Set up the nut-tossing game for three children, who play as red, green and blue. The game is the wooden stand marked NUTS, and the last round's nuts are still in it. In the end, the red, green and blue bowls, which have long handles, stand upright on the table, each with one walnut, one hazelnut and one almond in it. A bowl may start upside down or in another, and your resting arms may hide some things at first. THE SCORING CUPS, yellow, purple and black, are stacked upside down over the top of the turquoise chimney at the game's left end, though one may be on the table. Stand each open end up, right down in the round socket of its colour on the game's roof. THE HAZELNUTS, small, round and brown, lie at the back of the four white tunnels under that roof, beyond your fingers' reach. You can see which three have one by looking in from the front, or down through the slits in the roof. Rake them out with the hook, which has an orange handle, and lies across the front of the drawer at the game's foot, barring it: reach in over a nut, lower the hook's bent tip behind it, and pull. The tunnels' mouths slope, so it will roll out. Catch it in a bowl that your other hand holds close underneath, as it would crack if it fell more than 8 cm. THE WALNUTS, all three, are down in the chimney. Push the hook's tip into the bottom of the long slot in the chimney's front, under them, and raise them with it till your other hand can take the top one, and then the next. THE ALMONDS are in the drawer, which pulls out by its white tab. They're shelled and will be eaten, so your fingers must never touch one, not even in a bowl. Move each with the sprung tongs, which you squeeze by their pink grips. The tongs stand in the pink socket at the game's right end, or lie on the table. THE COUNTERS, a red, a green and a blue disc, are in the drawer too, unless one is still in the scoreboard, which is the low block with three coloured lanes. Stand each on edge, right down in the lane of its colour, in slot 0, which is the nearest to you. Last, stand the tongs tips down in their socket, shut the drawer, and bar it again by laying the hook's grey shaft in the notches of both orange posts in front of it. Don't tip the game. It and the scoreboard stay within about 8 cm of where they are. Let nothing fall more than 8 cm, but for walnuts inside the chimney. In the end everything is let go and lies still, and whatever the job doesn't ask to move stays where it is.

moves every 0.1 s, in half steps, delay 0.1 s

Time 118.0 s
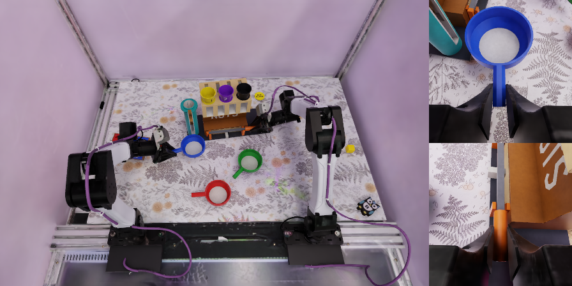C560 R534735398407535492485482597018 L459725371587539530532501405016

R529426466
R533428465
R530438470
R531452476502500500490
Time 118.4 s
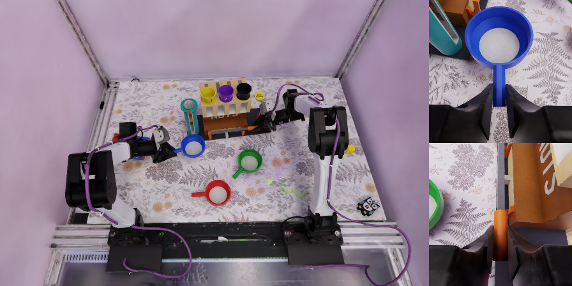C560 R537729394406534491485483597018 L459725371587539530532501405016

R524456480
R516456482
R517454484506500501490
R517454486508500500490
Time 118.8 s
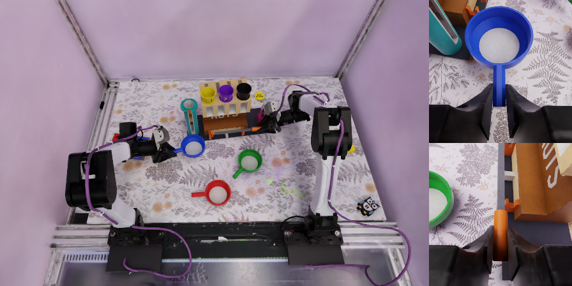C560 R540728392406534491485484598018 L459725371587539530532501405016

R519454487508502498490
R513460486506500499490
R506468484
R504476483
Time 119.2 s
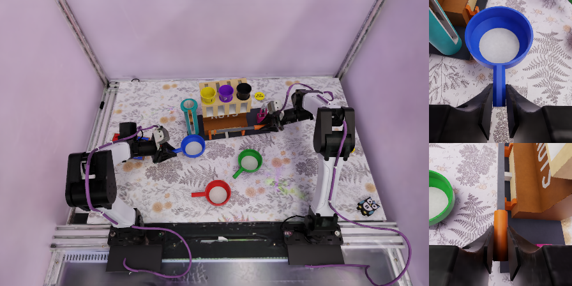C560 R542725393406534493486481597018 L459725371587539530532501405016

R504478484
R502478485
R503478487
R503480489
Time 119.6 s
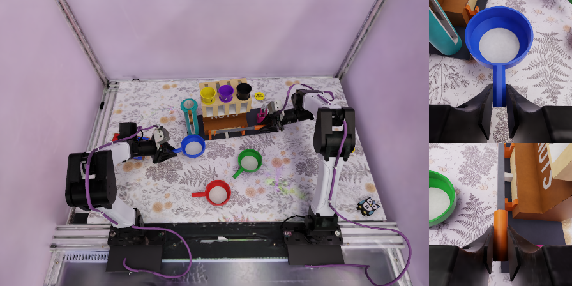C560 R542725392406534492485481597018 L459725371587539530532501405016

R503486489
R504498491
R502508493
R501510498
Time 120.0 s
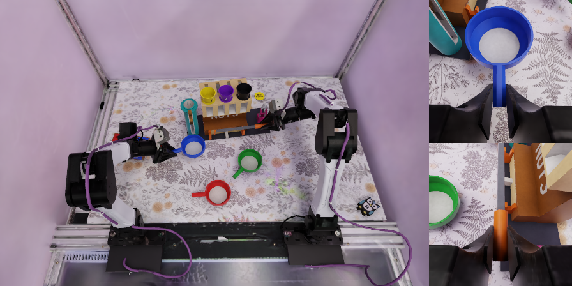C560 R542721391406534492485480597018 L459725371587539530532501405016

R502508500
R500506502
R500506502
R500506502
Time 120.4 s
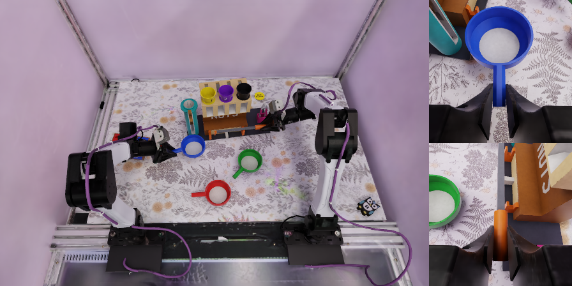C560 R543722391406534492485480597018 L459725371587539530532501405016

R500504502
R500504502
R500504502
R500504502
R500504502
R500504502
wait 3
R501488477499512502490
R503472452499524502490
R504456433499532504490
R503420444510540506490
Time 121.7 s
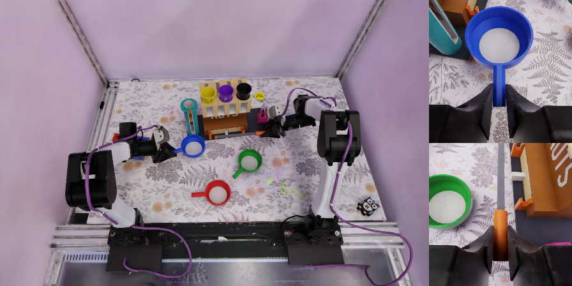C560 R543725383406535495490488599018 L459725371587539530532501405016

R501408463518546506490
R500432475512540507490
R499448486508538508490 L528492512500492502490
R497456497506538509490 L553484522502484501490
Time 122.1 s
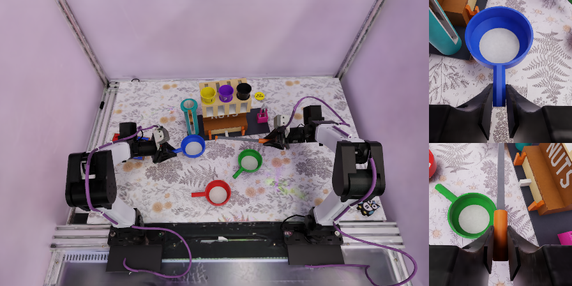C560 R543714371407533516511484598018 L459725371587539530533500405016

R498464484504540507490 L575478535505476503490
R498462492505530505490 L551474539507476504490
R494456499510530506490 L545464551513470501490
R492462500508530506490 L547460550512468499490
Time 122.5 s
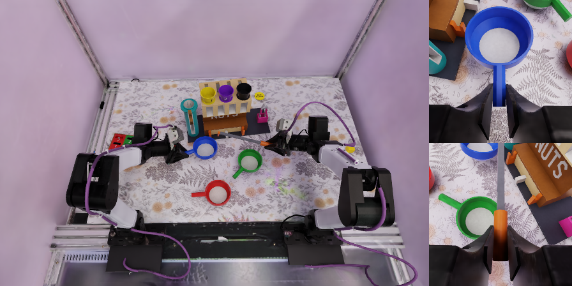C560 R544711367410531531527485595018 L472725371586541530534497406016

R492474483503534505490 L567458545514470497490
R491470490505528505490 L559458537514476497490
R493464498510532506490 L556458542514472497490
R494470499508536506490 L554462544510468498490
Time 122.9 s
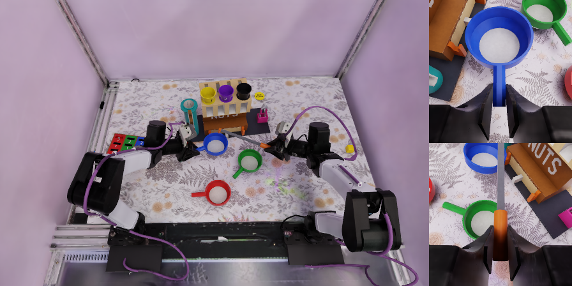C560 R543710363414531540538487592018 L482723372585541533538496408016

R496478491506540507490 L569460545510468498490
R496474499508532506490 L556460542512472497490
R499472506508534508490 L557456554514474497490
R499476506508538508490 L560452561516474496490
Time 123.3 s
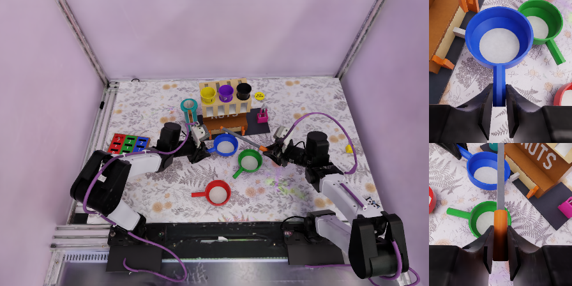C560 R542709360421531553551488585018 L493723370582544537544494410016

R498480499506542509490 L579448561516474498490
R499474502508534508490 L562450553517478496490
R504470507508544508490 L557448566517482496490
R507478504504552509490 L549448583517484494490
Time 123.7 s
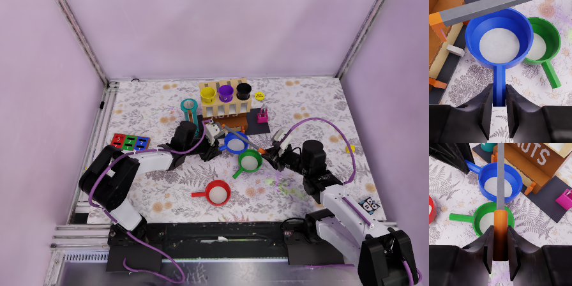C560 R540708357428530562562488577018 L504721371580545539546495411016

R506486501504544509490 L538450587517484494490
R510484500505550511490 L529448584517486494490
R518484506505556511490 L513450577517488494490
R514484505504552509490 L509454570515488494490
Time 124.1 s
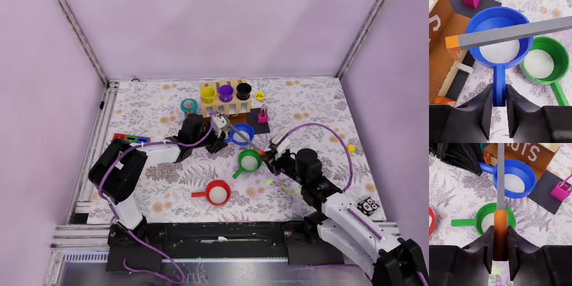C560 R538708355437530572572489568018 L509719380580544541548496412016

R514478499505556513490 L506458558515490494490
R523474503506566515490 L499462546515490494490
R522472505508556515490 L495464540513490495490
R526464512507560513490 L497462538515490494490
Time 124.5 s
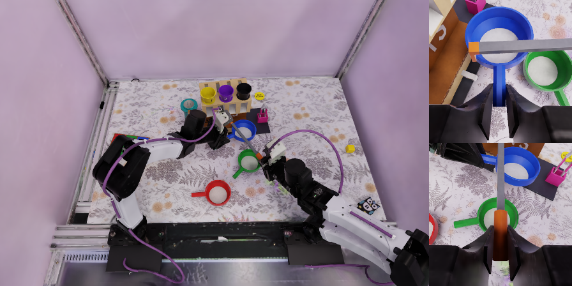C560 R536709351450532580582489556018 L511718383580543542548496412016

R528456522507568513490 L497462538515490494490
R517448527509556512490 L497462538515490494490
R501442529512540514490 L497464538515490494490
R504442532512528516490 L499468531513492495490
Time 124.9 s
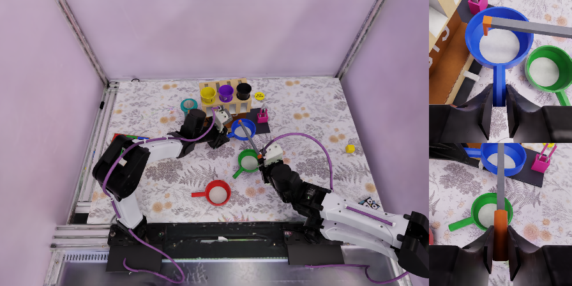C560 R538711352470535588592485537018 L510717385579542544550497413016

R499442531513520518490 L501476520509494496490
R489440530513514518490 L500486510506498499490
R488444528512514516490 L501492504
R489448523512512516490 L500496500
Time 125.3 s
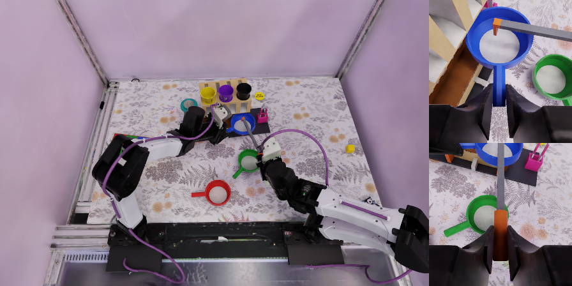C560 R538709354473536589593485534018 L510714388579539548552500414016

R491448521513512518490
R494448518513512518490
R496450517513510518490
R496450517514510517490
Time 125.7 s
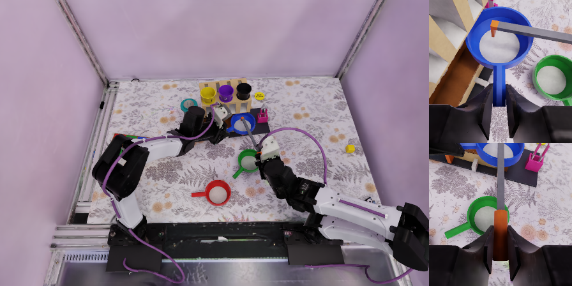C560 R537709354474536589593485534018 L510714388579539548552500414016

R496452517514510517490
R496454516512510516490
R493460514512508514490
R496472507507504511490
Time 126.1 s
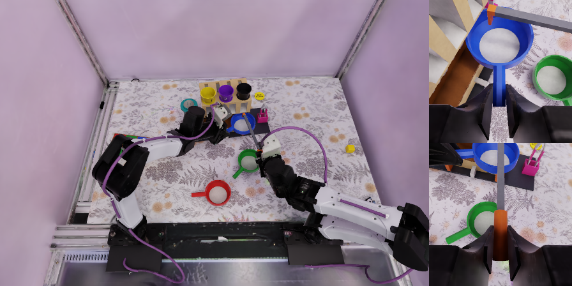C560 R537704356476531592595488529018 L510714388579539548552500414016

R497490503503502505490
hold
R500504498
R500506498
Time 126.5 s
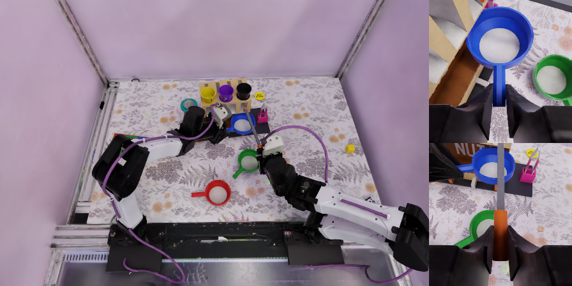C560 R537702357476528593596490527018 L510714388579539548552501414016

R500506498
R500506498
R500506498
R500506498
R500506498
R500506498
R501506498
R497502503
R494500510497500497490
R494500510
R491494513500500498490
R491490515500502498490
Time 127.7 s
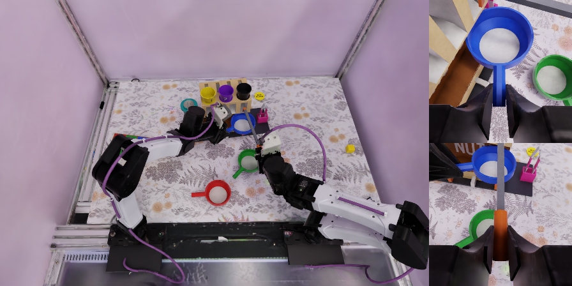C560 R536703358477530593596489527018 L510714388579539548552501414016

R491490515
R490486517500502498490
R492488516
R494488516500502500490
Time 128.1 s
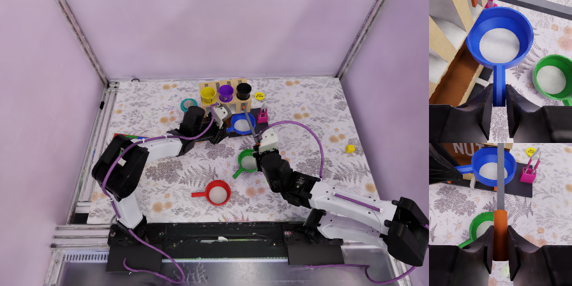C560 R535702360479531593596488526018 L510714387579539548552500414016

R495492512
R498492507
R497492503
R497492503
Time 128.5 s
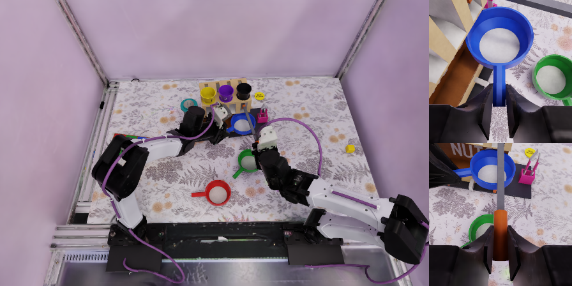C560 R535702361480531593596488525018 L510714387579539547551500414016

R497492503
R497492503
R497494503
R498496500
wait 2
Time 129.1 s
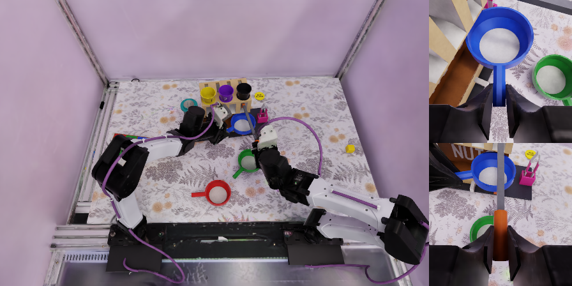C560 R534701361479531593596488525018 L510714387579539547551500414016

R494492516500504498490
R489486531500506498490
R484482545499510496490
R485484547497510497490
R483488547499508496490
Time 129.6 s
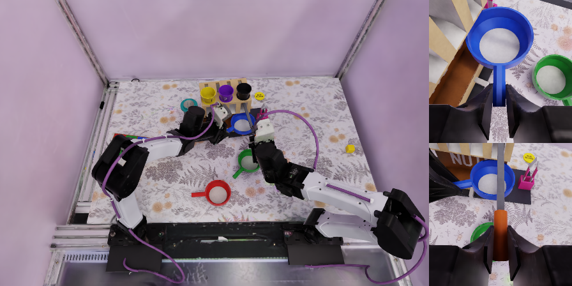C560 R532699367483532593597488522018 L510714387579539547551500414016

R483490547499508496490
R485494547497508497490
R481494550497508497490
R483492549499508496490
